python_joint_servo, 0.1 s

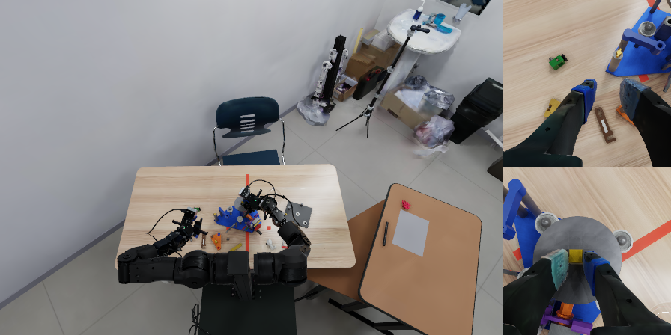R joints 35 17 -44 69 32 27 -41, 377 19 141, 37 61 -70, 85 -53 0, 12. L joints 19 -94 26 120 -78 13 -4, 270 219 206, 72 -27 -64, -35 -94 0, 21. Camera -172 -30 1359, 53 0 -85, -1 -100 -1
right.servo_j([0.618, 0.297, -0.763, 1.212, 0.560, 0.463, -0.712])
right.gripper.move(0.012)
left.servo_j([0.326, -1.647, 0.461, 2.097, -1.365, 0.230, -0.066])
left.gripper.move(0.021)

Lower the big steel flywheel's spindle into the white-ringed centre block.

right.servo_j([0.618, 0.290, -0.770, 1.186, 0.553, 0.481, -0.687])
right.gripper.move(0.000)
left.servo_j([0.332, -1.647, 0.467, 2.091, -1.358, 0.227, -0.071])
left.gripper.move(0.023)
